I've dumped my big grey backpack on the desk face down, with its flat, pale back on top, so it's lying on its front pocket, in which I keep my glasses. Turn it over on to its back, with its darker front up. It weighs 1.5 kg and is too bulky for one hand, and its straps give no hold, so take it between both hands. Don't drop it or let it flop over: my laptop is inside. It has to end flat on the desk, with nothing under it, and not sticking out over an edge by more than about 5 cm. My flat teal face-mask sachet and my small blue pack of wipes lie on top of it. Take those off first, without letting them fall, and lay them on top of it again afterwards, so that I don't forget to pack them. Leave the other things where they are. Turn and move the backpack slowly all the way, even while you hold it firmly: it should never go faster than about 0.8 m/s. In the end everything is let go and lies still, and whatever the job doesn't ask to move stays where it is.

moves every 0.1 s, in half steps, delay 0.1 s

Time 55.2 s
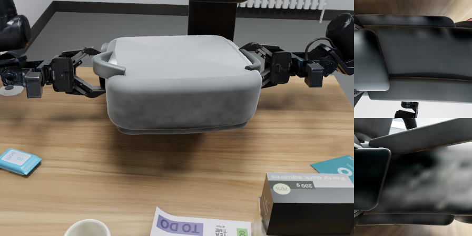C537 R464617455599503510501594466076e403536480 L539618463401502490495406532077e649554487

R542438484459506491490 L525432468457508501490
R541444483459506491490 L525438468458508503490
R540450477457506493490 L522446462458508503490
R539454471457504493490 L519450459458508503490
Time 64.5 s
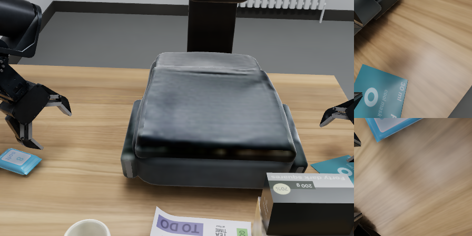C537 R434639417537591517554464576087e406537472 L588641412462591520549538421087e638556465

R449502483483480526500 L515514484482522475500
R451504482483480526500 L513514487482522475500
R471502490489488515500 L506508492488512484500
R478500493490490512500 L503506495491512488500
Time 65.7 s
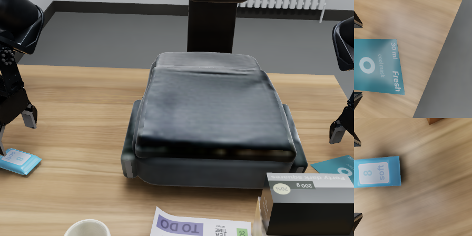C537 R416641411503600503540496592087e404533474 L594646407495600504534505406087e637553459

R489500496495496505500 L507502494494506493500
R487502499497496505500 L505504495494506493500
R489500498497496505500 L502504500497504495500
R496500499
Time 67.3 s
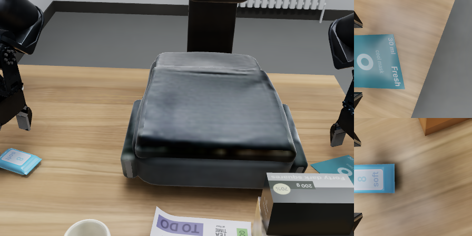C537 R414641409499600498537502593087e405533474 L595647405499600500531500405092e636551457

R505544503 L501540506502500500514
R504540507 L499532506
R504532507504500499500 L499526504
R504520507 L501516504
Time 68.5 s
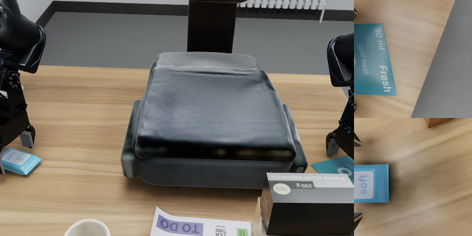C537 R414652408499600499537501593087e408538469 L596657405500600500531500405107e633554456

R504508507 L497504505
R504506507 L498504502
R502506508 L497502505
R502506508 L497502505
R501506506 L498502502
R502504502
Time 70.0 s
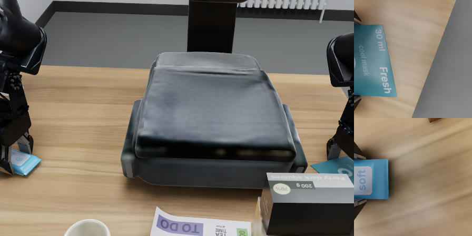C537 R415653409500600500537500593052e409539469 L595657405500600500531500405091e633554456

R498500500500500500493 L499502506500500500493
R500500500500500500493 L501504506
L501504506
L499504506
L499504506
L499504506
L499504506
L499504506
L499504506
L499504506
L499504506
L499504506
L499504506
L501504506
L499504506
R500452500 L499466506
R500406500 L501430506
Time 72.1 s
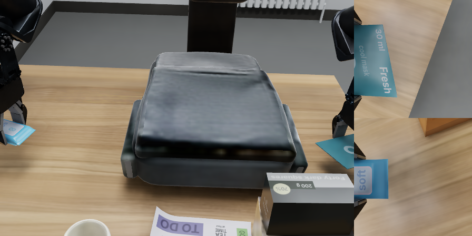C537 R415628411500600502537498593052e402526477 L595638407500600502531501405091e639545456

R517394492 L498402490
R533410499 L498404490
R552444511496504501490 L490422492
R563468515496506501490 L480440494
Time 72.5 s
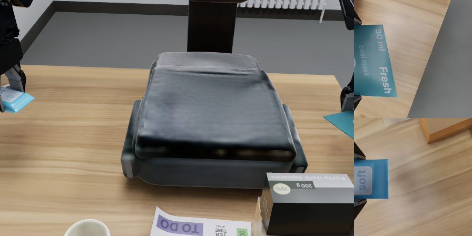C537 R420612413499600501539500592052e400520481 L595621406500600501531501405091e641538455

R563482517498504498490 L479454499498498500490e494476483
R565486514498504498490 L467466501498496500490e487488478
R568490518 L461474501498496498504
R572492519498502500490 L450480507498496502500
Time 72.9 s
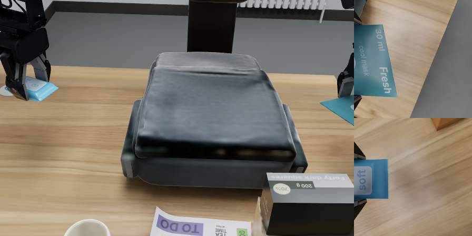C537 R433610417500600500543500590052e401520478 L589614407501600501534500406091e639535452

R546498512 L468488505498498502490
R548498514500502500490 L467490501498496500490
R561500523500506500490 L454492506500494500504
R575498522500502498490 L445488502498494498500
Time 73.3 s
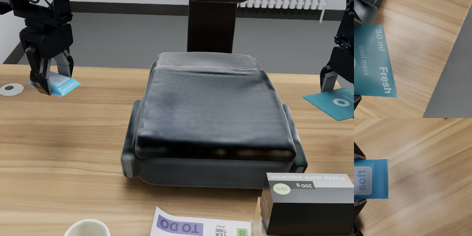C537 R444609422499600500547501588052e403520473 L580614411499600502537502407091e635535447

R548500514e514498472 L467492497498496498490
R546500514500502498490e516496470 L467494501498496500490
R554494514498506500490 L457496510500494500504e468496475
R569492513498504500490 L444494508500494500500e460494470
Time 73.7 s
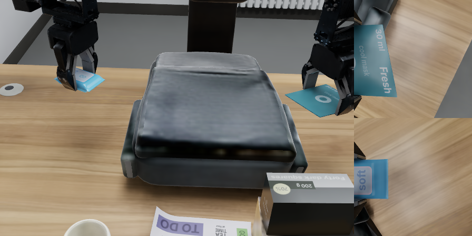C537 R454609426500600500549500587052e406521467 L571613412499600501540501408091e628533442

R547500510 L467496499
R546502514500502498490e520490469 L467498501498498498500
R558500522500506500490e524480462 L455496508500494498500
R563496517498506502490 L443496511e463466471
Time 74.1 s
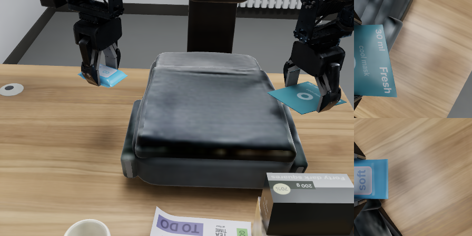C537 R466610432500600501552499585052e410522461 L562613414500600501543501410091e622532437

R542496505 L468498503498496500500e479458478
R543498509498502500490 L474494502
R559496515498506498490e529480465 L459494509500496498500
R568498521500504498490e536478459 L443496513500494500500
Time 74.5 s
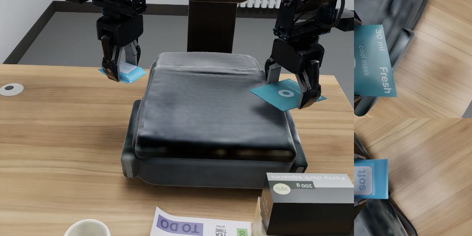C537 R477610435500600501556499583052e415521455 L554612417500600501546501411091e616528433

R539496510 L466498504
R543496511498502500490 L468498505500498498500e472478486
R562496519498506500490 L457496508500496498500e464476484
R571498525498504500490 L449496509498496498500
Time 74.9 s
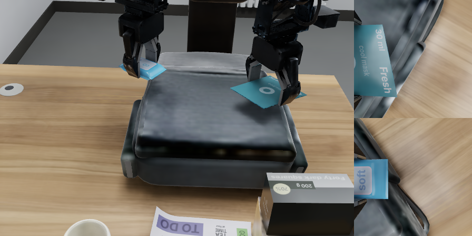C537 R487609439500600500559500581052e421519449 L545612419500600501549501413091e610526430

R544498515 L470498505
R545500517500502500490 L470504505500496500500
R560502521500506500490 L462508506
R563504527 L461510511500496500500
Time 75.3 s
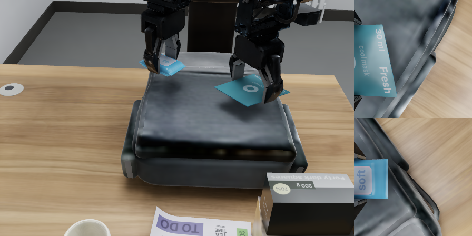C537 R497609442499600499562501579052e428520444 L537613420500600501551501414091e604526428

R544520523502500498490 L479522507
R530532516 L492530502
R522532514e524514486 L497530503
R519526510e522508489 L497522505
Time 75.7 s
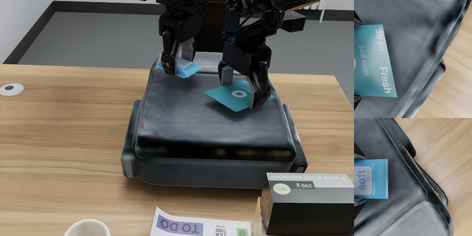C537 R504614446500600500562500578052e433523440 L534618421500600501552501415091e600528428

R511516504500502500490 L497516503
R508514500 L498512502
R505516503 L500510500
R505516503 L500510500
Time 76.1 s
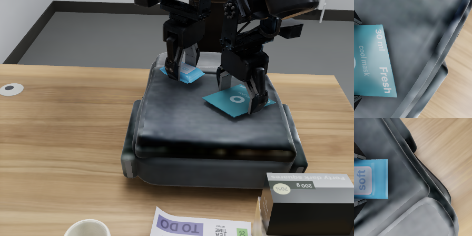C537 R505617446500600500563500578052e435524439 L534621421500600501552501415091e599531428

R504514501 L500510500
R504514501 L500508502
R504516501 L500508500
R505512503 L500506500
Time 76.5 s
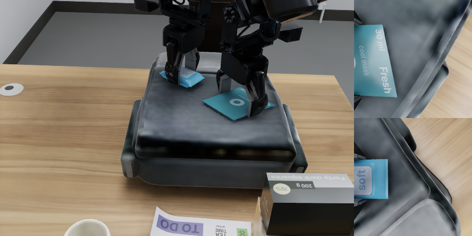C537 R505619446500600500563500578052e436525439 L534623421500600501552501415091e599532428

R505506503
R504502501
hold
hold
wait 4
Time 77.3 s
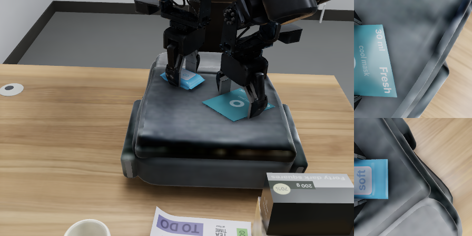C537 R506620446500600500563500578052e436526439 L534623421500600501552501415091e599532428

hold
R500500500500500500534 L500500500500500500516
R500500500500500500534 L500500500500500500516
R500500500500500500525 L500500500500500500513
R500500500500500500507
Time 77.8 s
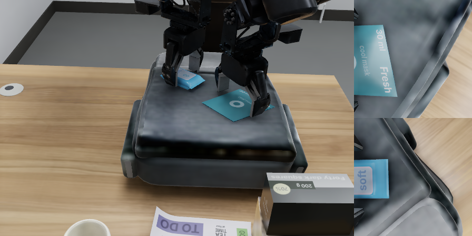C537 R506620446500600500563500578084e436526439 L534623421500600501552501415106e599532428

hold
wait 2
R500488500 L500488500
R500476500 L500476500
R489446496 L510448498
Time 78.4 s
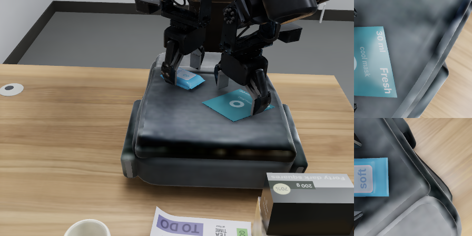C537 R506618447500600501563499578084e435525439 L534621422500600502553501415107e600530428

R478424495 L521426495
R455442492 L542440488
R433468493 L563466488
R428482498e443468539 L568482493
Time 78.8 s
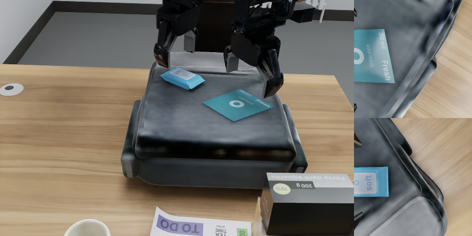C537 R498608447500600501562499578084e429519443 L542611421500600501552501415107e606525429

R454488498e467474526 L542488495
R462488496 L532490495
R461490499 L534490496
R461492499 L538490496
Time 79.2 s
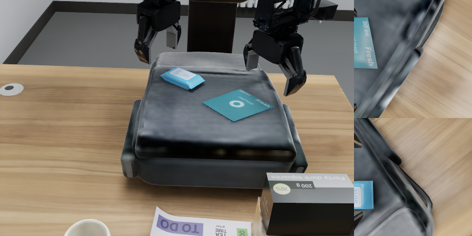C537 R490607447500600501562499578084e421515448 L550610420500600501552501415107e614524432

R467492499 L530490495
R473492500 L522490497
R477494499 L518492496
R481496498 L516494496
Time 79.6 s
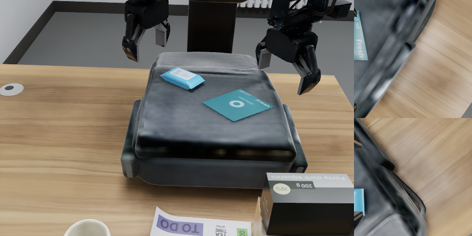C537 R485606448500600501563499578084e417515453 L555609420500600501553501415107e619523434

R484496500 L514494497
R485494499 L512494499
R485494499 L514494497
R485496499 L512494497
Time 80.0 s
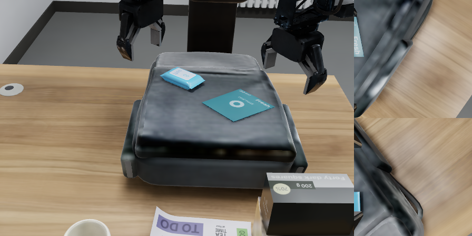C537 R482605448500600501563499578084e415514455 L558609420500600501553501415107e621522435

R489496498 L507494496e504484501
R494496499 L502496498e502484500
R498496498 L503496497
R498498498
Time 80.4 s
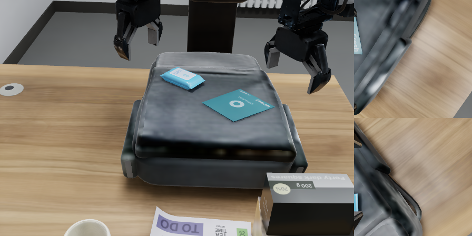C537 R481605448500600501563499578084e414514456 L559608420500600501553501415107e622521435

R498498498
R498498498
hold
hold
hold
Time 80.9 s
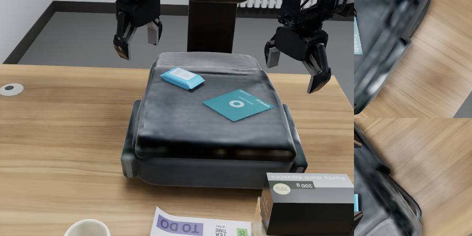C537 R481605448500600500563500578084e414514456 L559608420500600501552501415107e622521435

hold
hold
hold
hold
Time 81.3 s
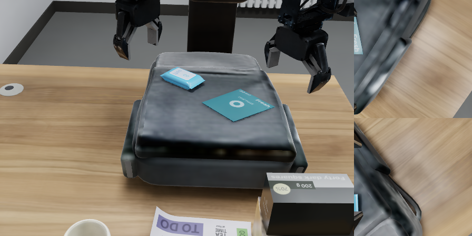C537 R481605448500600500563500578084e414514456 L559608420500600501552501415107e622521435

hold
hold
hold
hold
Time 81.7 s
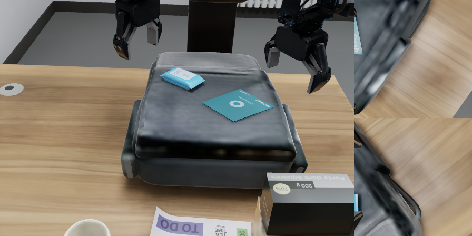C537 R481605448500600500563500578084e414514456 L559608420500600501552501415107e622521435

hold
hold
hold
hold
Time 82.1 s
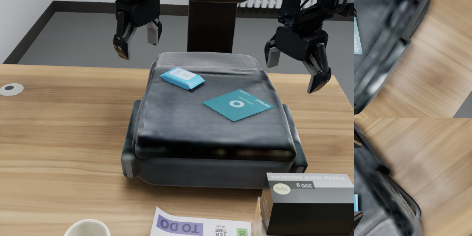C537 R481605448500600500563500578084e414514456 L559608420500600501552501415107e622521435

done
